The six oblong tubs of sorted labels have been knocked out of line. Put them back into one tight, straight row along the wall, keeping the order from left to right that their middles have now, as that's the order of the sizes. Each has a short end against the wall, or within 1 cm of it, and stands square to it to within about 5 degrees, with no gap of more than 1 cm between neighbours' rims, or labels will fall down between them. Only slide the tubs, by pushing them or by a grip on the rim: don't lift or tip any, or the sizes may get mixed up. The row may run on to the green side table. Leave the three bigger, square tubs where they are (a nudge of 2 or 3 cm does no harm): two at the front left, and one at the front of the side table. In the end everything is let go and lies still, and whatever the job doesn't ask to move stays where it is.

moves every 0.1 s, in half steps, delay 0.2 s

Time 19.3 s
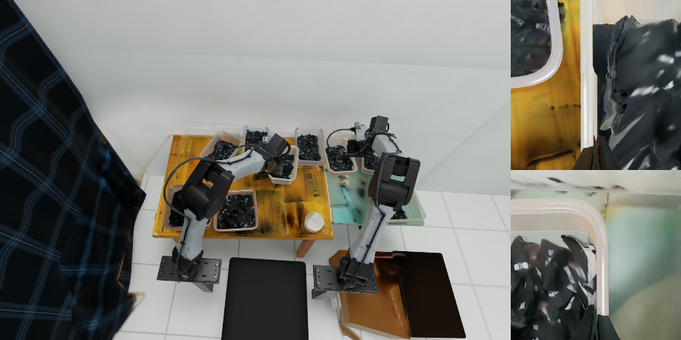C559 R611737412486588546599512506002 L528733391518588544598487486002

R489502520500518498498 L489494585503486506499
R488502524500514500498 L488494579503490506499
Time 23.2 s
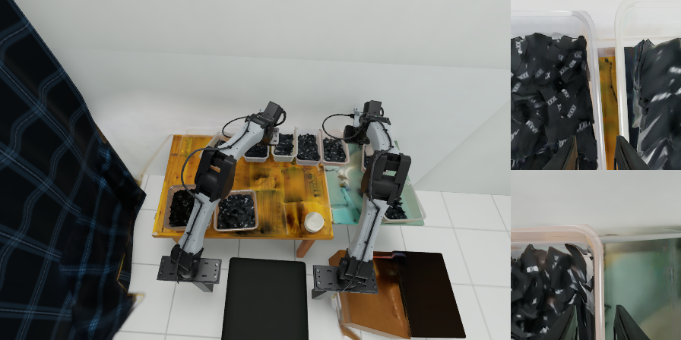C559 R611730422495589545599510490025 L519724418512588545599491490025

R588438405502506500500 L358456464503542495500
R582456406502504500500 L363464466505544495500
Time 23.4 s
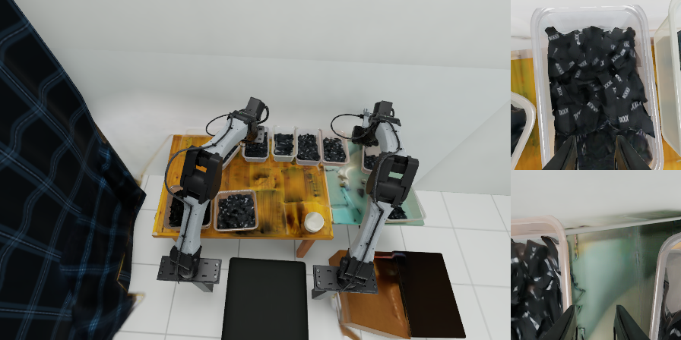C559 R619725417497589546598511484025 L505719416513589543599492486025

R576472409500502500500 L371470466507546495500
R570478410502500500500 L379470467507546493500
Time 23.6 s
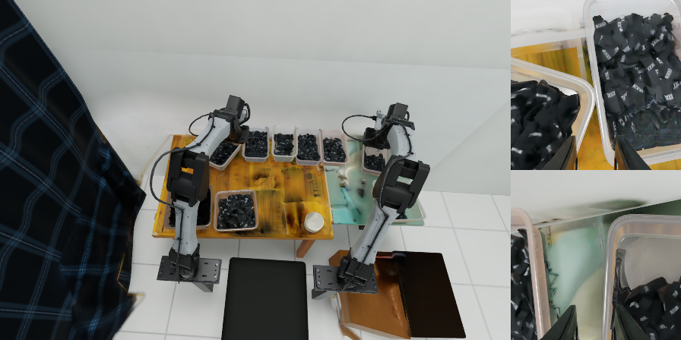C559 R627721411499588547597511480025 L491718415516590541598492480025

R564474423504500497500 L395474466507544493500
R558472430506498497500 L406478460505542493500
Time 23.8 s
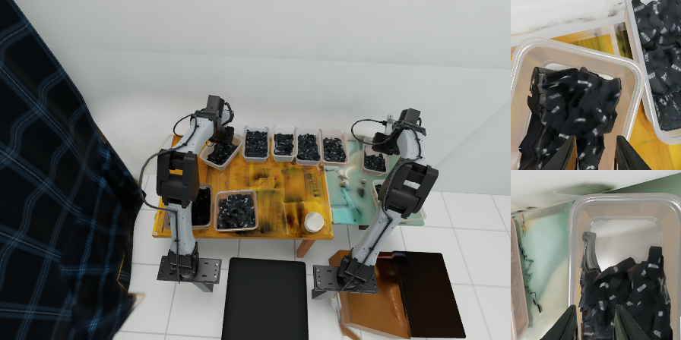C559 R634722404500589545596512476025 L478718414519590539596491473025

R548472446507498495500 L430486453501538494500
R537476452507496495500 L445490448497536494500
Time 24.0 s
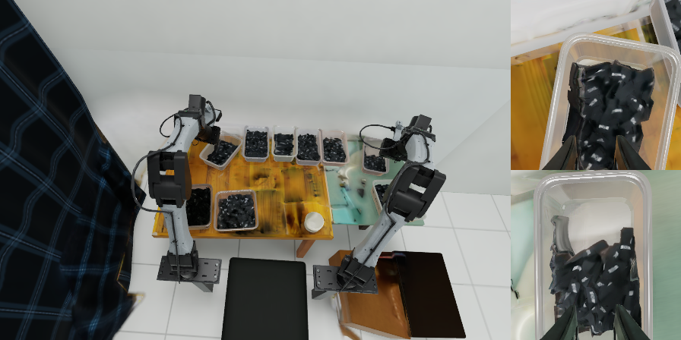C559 R640723398501590544596512473025 L466717415523589541594492466025

R523480464507494495500 L472494452495530495500
R512480476507494495500 L491498455495524493500
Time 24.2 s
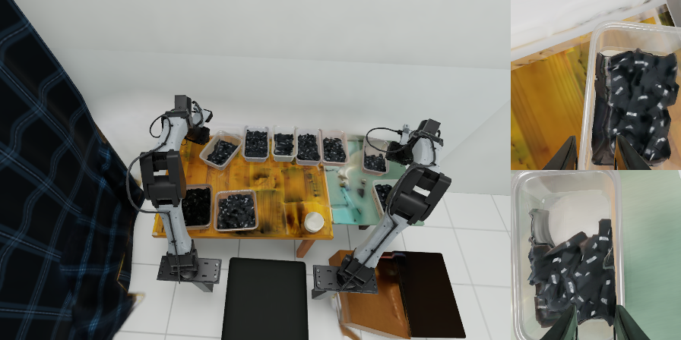C559 R645723394501590544595513471025 L458717414525588540591492460025

R504474485509492494500 L510496462495516493500
R498470490509492494500 L517496465492512491500
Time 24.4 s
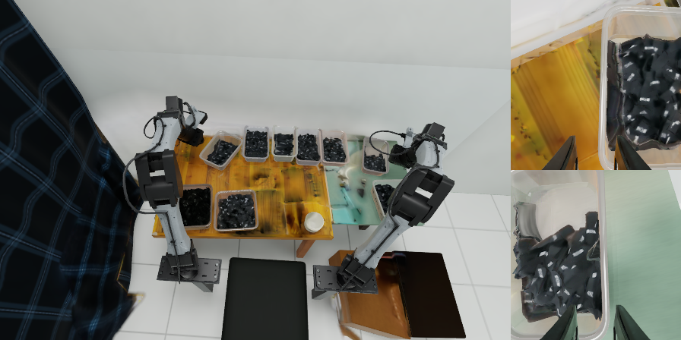C559 R647724392502590544595513471025 L454717412527588539589493455025

R498468490507494495500 L519498465492508491500
R498468488507494495500 L517498465491506491500
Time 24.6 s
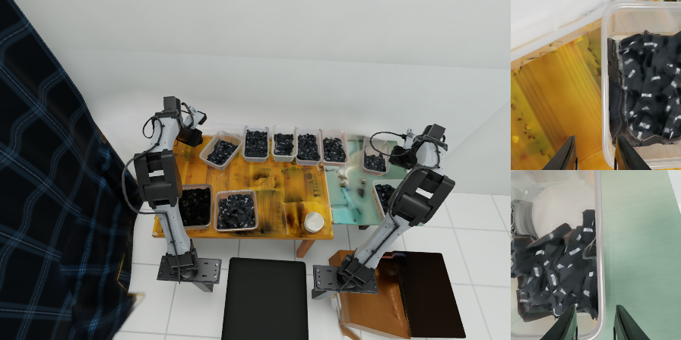C559 R647725391501590544595513471025 L453717412528588539587494452025

R498468488507494495500 L515498465491504491500
R501470492507496495500 L515498465491504491500
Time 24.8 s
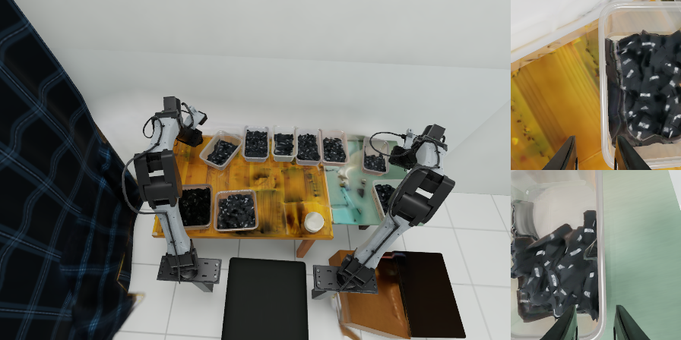C559 R647724391501589545595513472025 L454717412528587539587494451025

R501480496506498497500 L513498469493502493500
R500496498 L509492478495502495500
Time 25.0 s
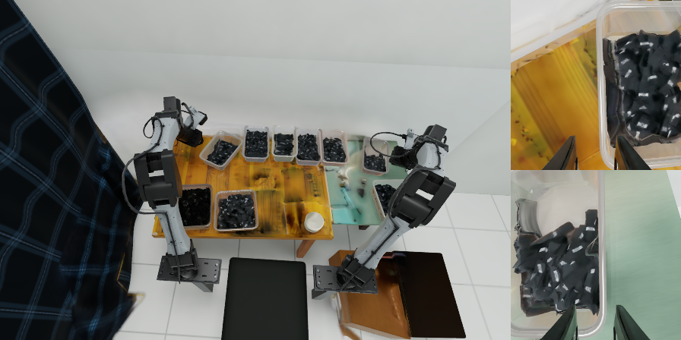C559 R647722390502589546596512473025 L454717412530587538586493450025

R498508498 L504484489
R498508498 L502484498
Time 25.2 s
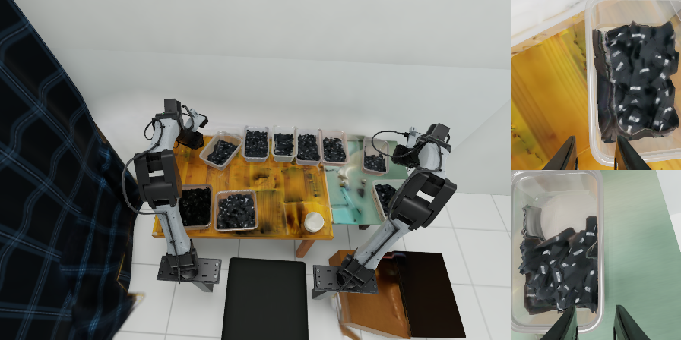C559 R647720390503587549596511474025 L455718409532588535586489450025

R500506500 L498490502
R500504500 L499494504
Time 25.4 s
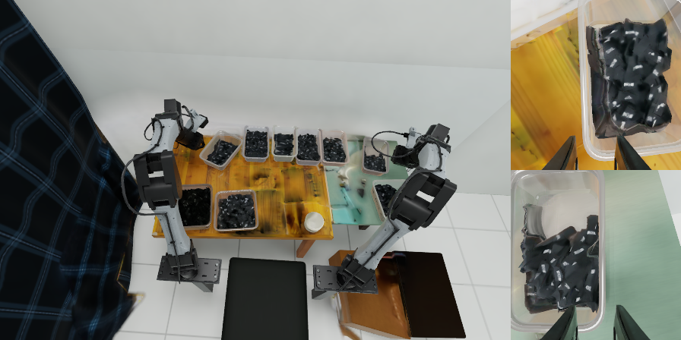C559 R647720390502587548596511474025 L456717408533588535585488449025

R500504500 L497498505
R500506500 L499498504
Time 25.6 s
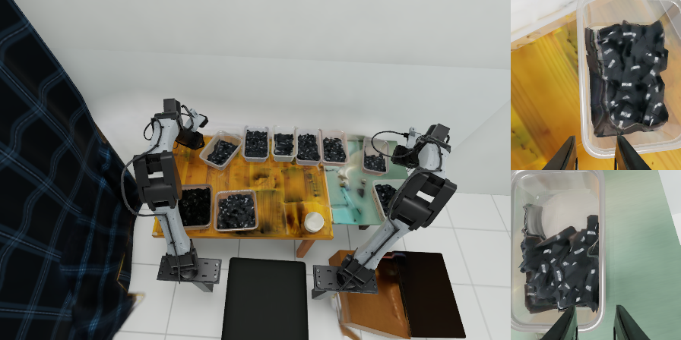C559 R647720390502587548596512474025 L456717408533588535585488449025

R500504500 L499498504
R500504500 L499498504
R500504500 L499498504
R500504500 L499498504
R500504500 L499498504
R500504500 L499498504
R500504500
R500504500
hold
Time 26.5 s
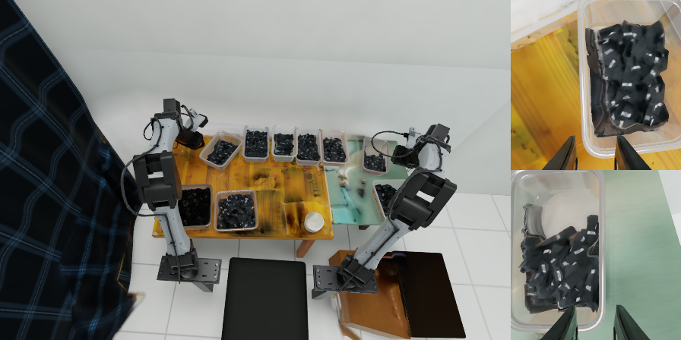C559 R647720390502587548596512474025 L455716408533588535585488449025

R500504500
hold
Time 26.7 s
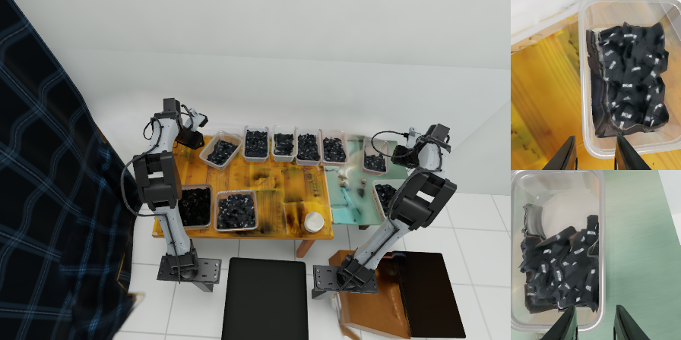C559 R647720390502587548596512474025 L455716408533588536585489449025

R502518512 L504516512
R504530524 L508532523500496500500
R504554536 L515558532
R505568546 L521584541498494500500
R507560545 L521600541496492501500
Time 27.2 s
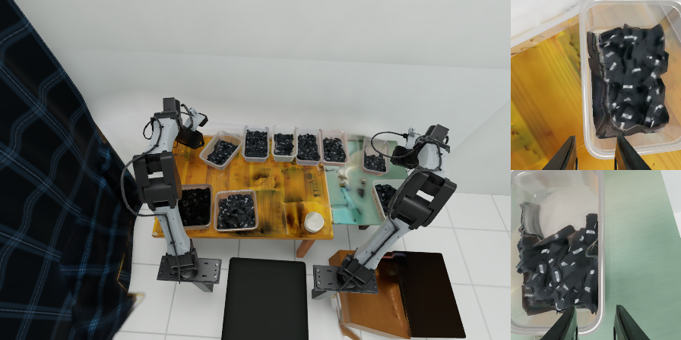C559 R647723391502588547596512474025 L455716409533587536586489449025

R503550544 L524602535496494501500
R502536538505502495500 L520588523498494502500
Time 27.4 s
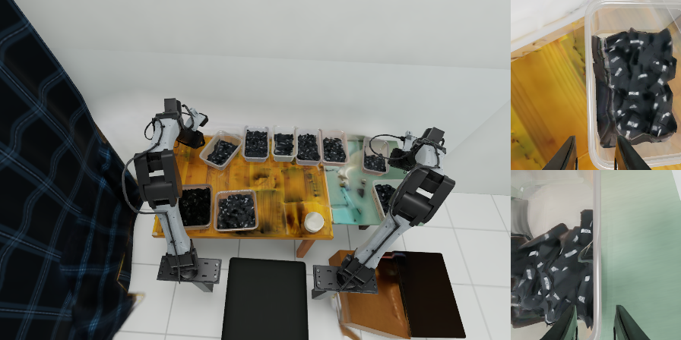C559 R648729392501589546596513474025 L456719411533587537586489450025

R503530530 L513578518498494502500
R502526522 L508566513497494505500
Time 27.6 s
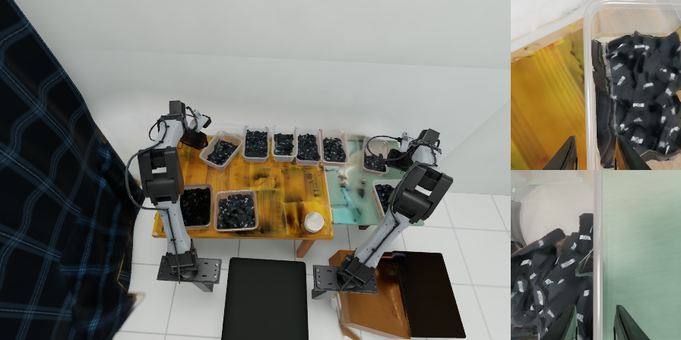C559 R648733395500588547596513475025 L458724413533587536586488450025

R501524516 L508562511497496505500
R498520512 L507558505494496503500
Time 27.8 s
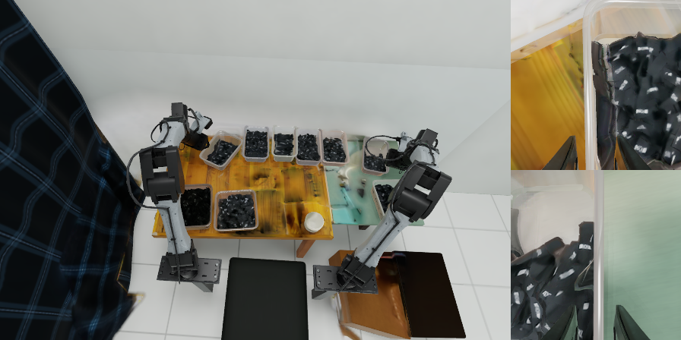C559 R648734397501588548596513475025 L459726414533587537586488451025

R497518509 L507554503494496503500
R497516507 L506554499492496503500
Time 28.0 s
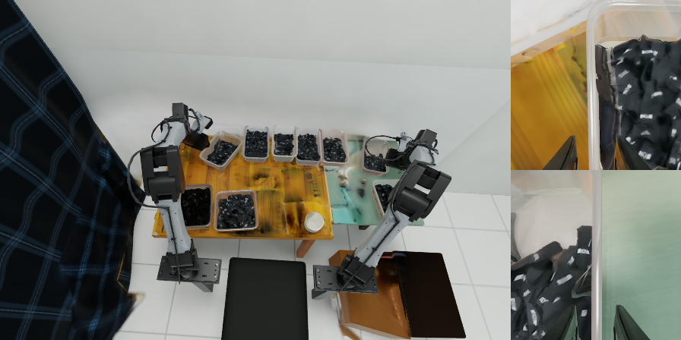C559 R649735397502587549596512475025 L459727415533586538586489451025

R497516507 L506552499492496503500
R497516505 L506554497492496503500
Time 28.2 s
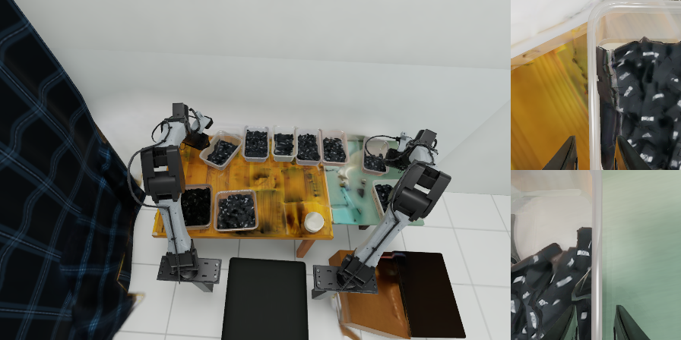C559 R649735398502587549596512475025 L459727416533586539586489451025

R497516505 L506554497492496503500
R497514505 L505548495492498503500
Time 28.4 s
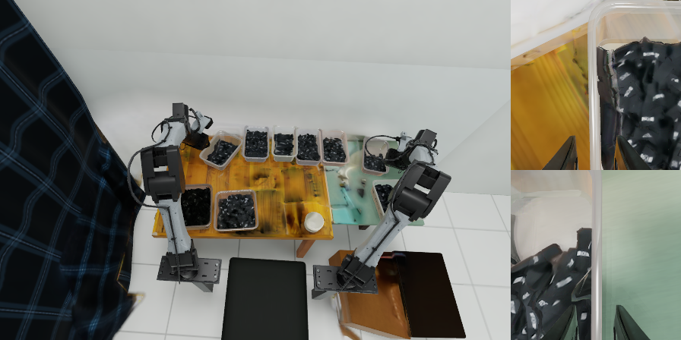C559 R649735398502587549596512475025 L459728416533586539587489451025

R498510502 L502526500
R500504500 L499504504
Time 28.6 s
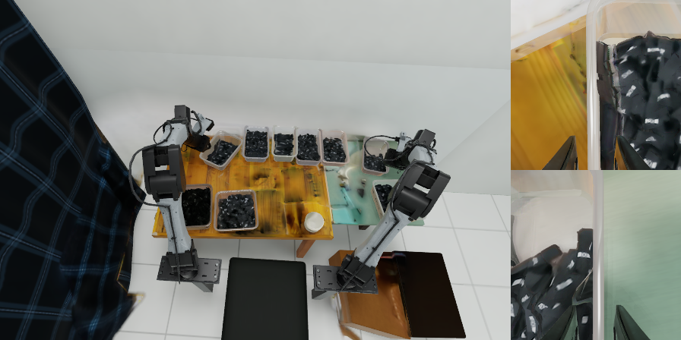C559 R648736398502587549596512475025 L459732415532587537587488452025

L499496504
L498494502
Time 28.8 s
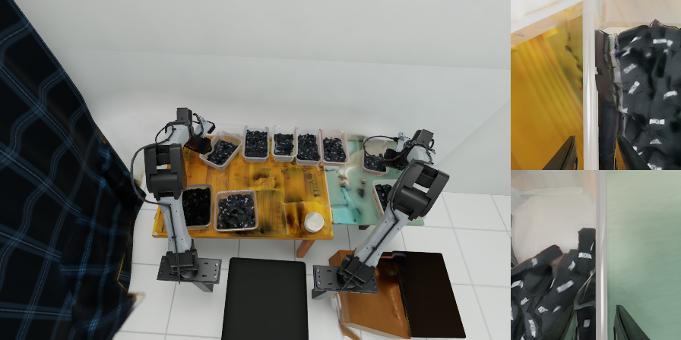C559 R648737399502588548596512474025 L460734415531588535587488452025

L500496500
L500496500
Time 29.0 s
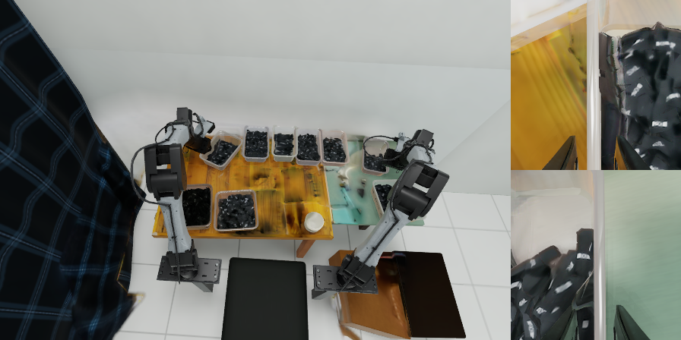C559 R648737399503588548596511474025 L459734415531588536587489453025

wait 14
R500498500500498500495 L504498497500500498493
R500498500500498500495 L507498495500500498493
R500498500500498500476 L505498495500500498477
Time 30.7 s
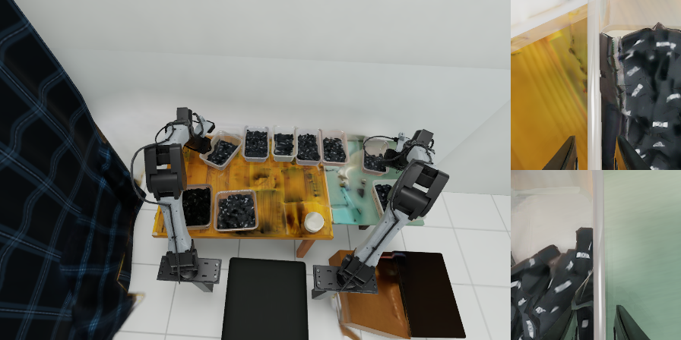C559 R648737398503588548596511474025 L459734416531588536587489453024

R500498500500498500479 L505498495500500498481
R500498500500500500494 L505498495500500500495
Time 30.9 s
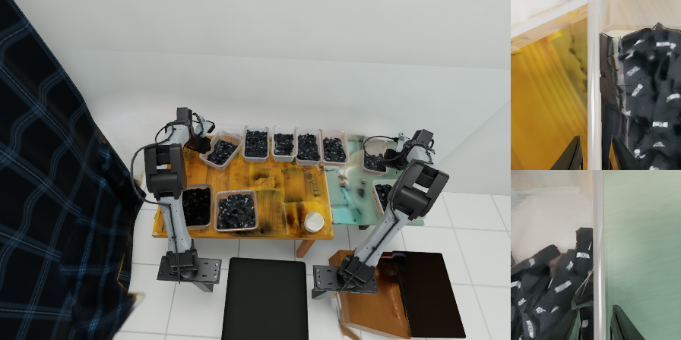C559 R648737398503588548596511474014 L459734416531588536587489453012

L505498495
L505498495
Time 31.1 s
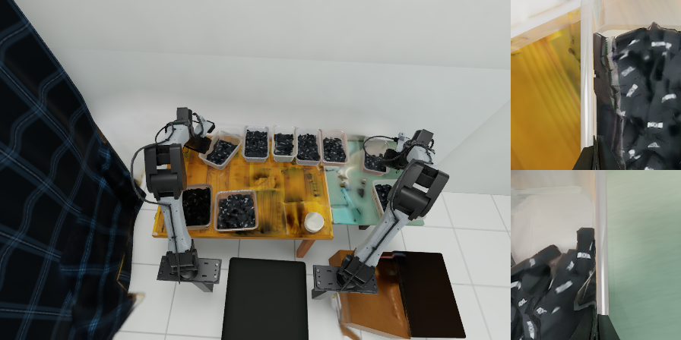C559 R648737398503588548596511474002 L459734416531588536587489453002

L505498495
R492498501500498500498 L503498495500492498499
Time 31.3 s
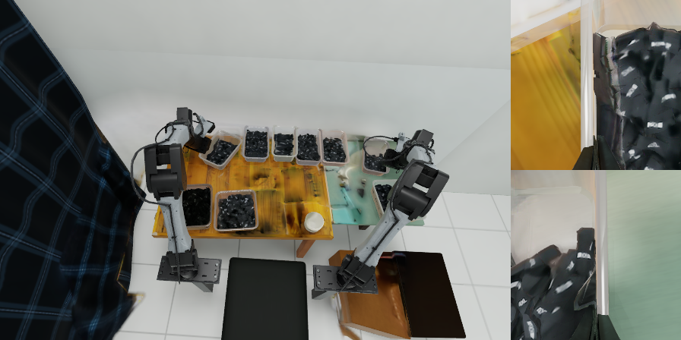C559 R648737398503588548596511474002 L460734416531588536587489453002

R484498503500496500498 L499498496500484500499
R467498507500490500498 L495498497500466500499
R451500510500486500498 L494498499502450500499
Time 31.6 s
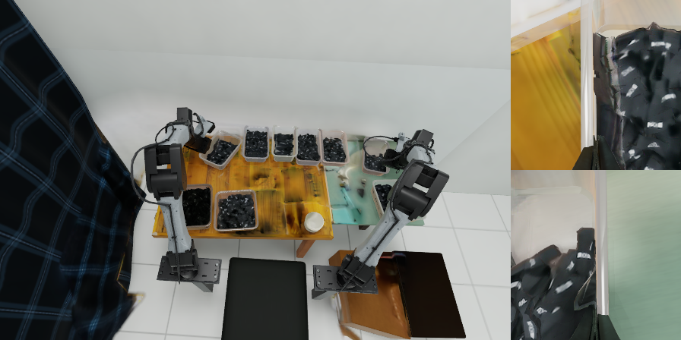C559 R648737399503588548596511474002 L460734415531588536588489454002

R436500516500480500498 L505498505502440502499
R424498518498476500498 L513498516503438504499
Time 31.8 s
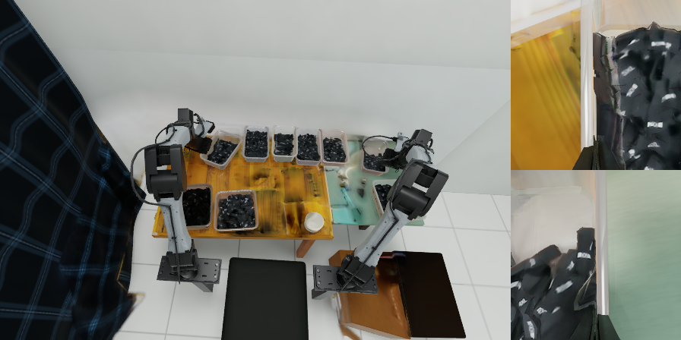C559 R647737399502588548596511475002 L460734415529588538591488460002

R421500525498476502498 L525496526503446504499
R424500529498476502498 L531498531503456504499
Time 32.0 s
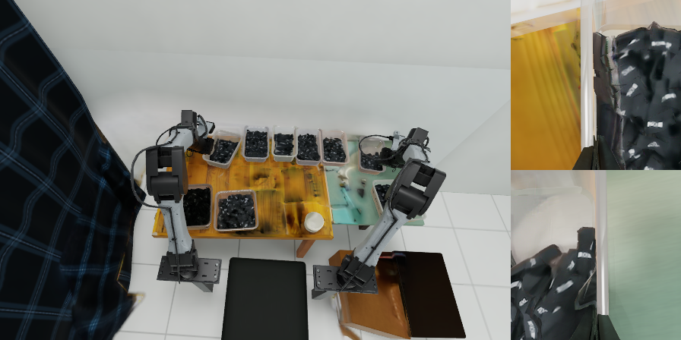C559 R643737401501588548597511479002 L462734414524588541595487471002

R442500530499482504498 L531498531503466504499
R460500531499486504498 L532498535504474501499
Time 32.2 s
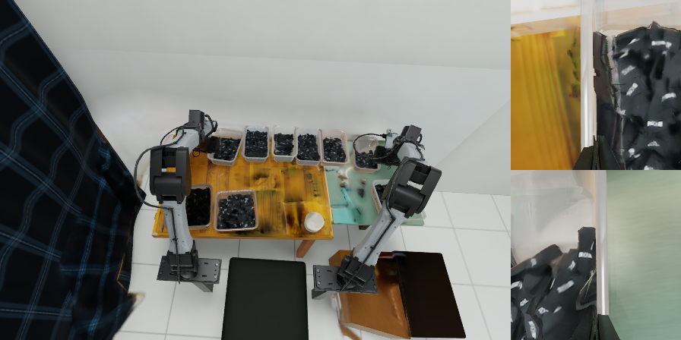C559 R638737404499588548598510484002 L466734416519588543598488482002

R478498530498492502498 L528500538504480501499
R488500526 L524506537502486502499
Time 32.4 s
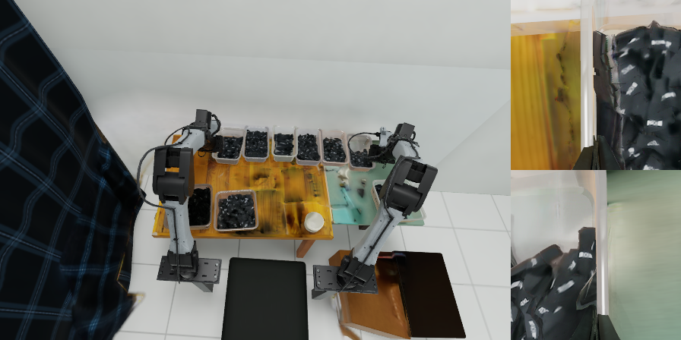C559 R633737405496588548599511489002 L470734417516588544599488488002

R491500522 L524510533503490504499
R493500519 L525510530501492504499
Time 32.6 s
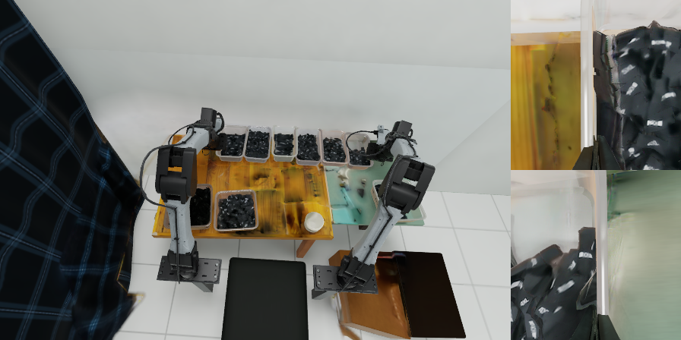C559 R632737408495588547599511490002 L473733419514588545599488491002

R493500519 L520510523500494502499
R492500515 L516510522500494502499
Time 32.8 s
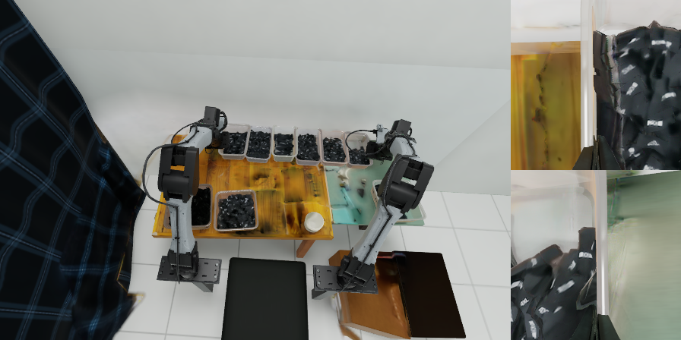C559 R631737409495588547599511491002 L475733420514588546599489493002

R492500513 L508512515
R492500511 L506512513
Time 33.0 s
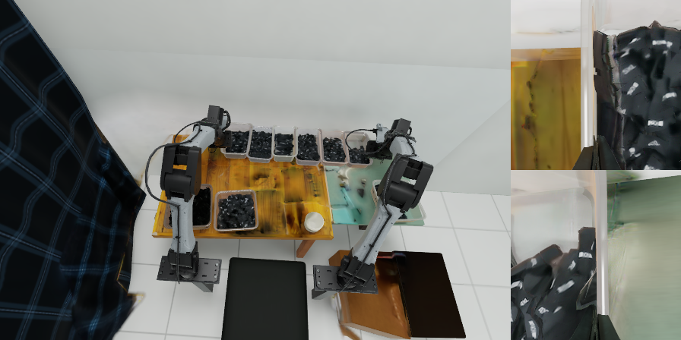C559 R632737410495588547599511491002 L477733422513588547599489494002

R491500509 L504510512
R491500509 L504510512
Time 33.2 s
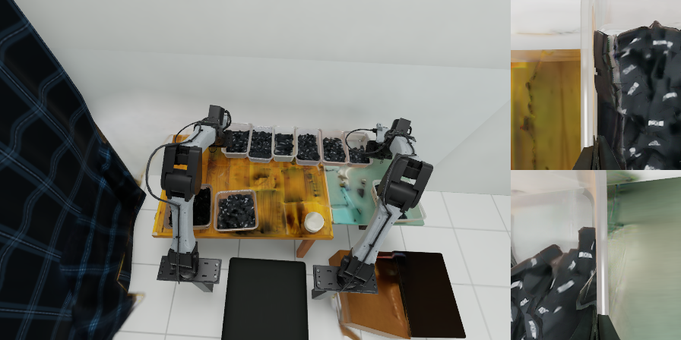C559 R632737410495588547599511491002 L477733422512588547599489495002

R491500509 L504510512
R491500509 L504510510
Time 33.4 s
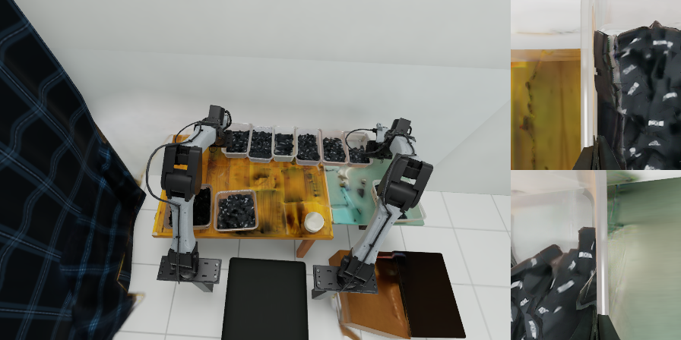C559 R632737410495588547599511491002 L477733422512588547599489495002

R491500506 L504506510
R491500506 L504504512
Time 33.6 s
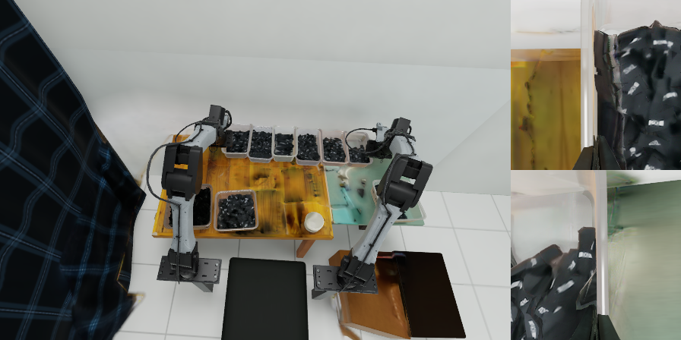C559 R632737410495588547599510491002 L477733422512588546599489495002

R491500506 L504500512
R493500505 L504500512
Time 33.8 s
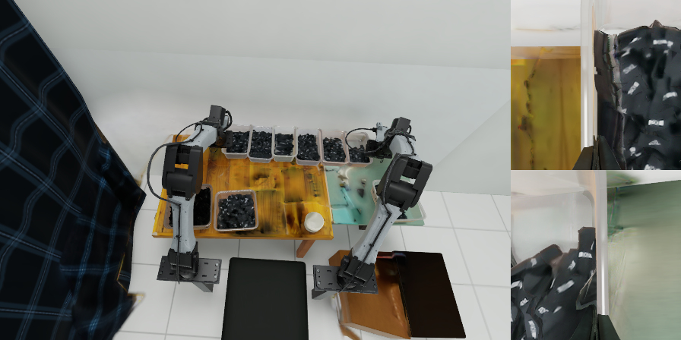C559 R632737410495588547599510491002 L477734422511589545599490496002

R493500505 L504500512
R493500505 L504500512
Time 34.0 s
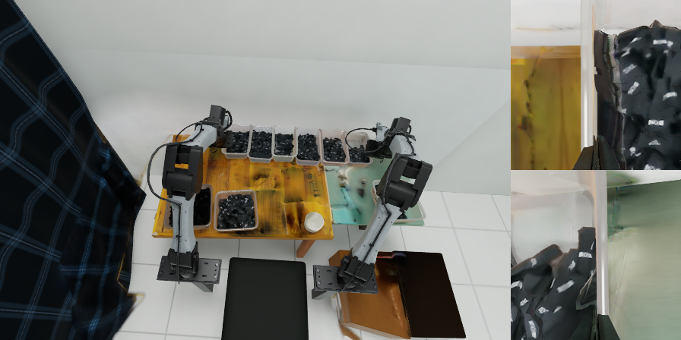C559 R632737410495588546599510491002 L477734422511589545599490496002

R492502503 L504500512
R492500503 L504500512
R492500503 L504500512
R496500503 L501500506502500500499
R500500500500500500498 L500500500
R500500500500500500524 L500500500500500500525
R500500500500500500524 L500500500500500500525
R502500500500500500517 L498500500500500500517
